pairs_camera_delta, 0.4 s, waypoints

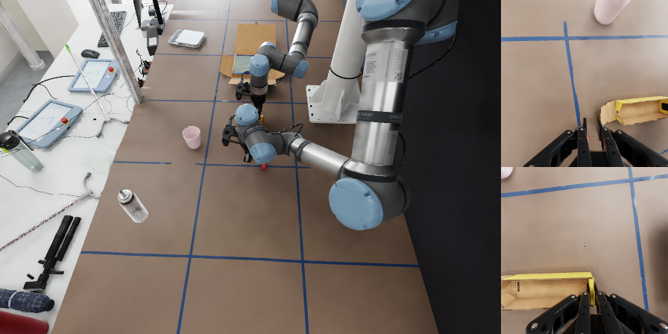R 38 -243 1381, 2 53 85, 15 -84 52, 10. L 0 -50 1218, 4 38 92, 18 -91 37, 23. Camera 1020, -1 -57 -82

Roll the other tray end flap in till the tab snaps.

R: position x=+0 y=+0 z=+0 rotation rx=+0.1 ry=+0.0 rz=+0.1 grip=-10 | L: position x=-1 y=+2 z=-3 rotation rx=-0.3 ry=-1.4 rz=-3.1
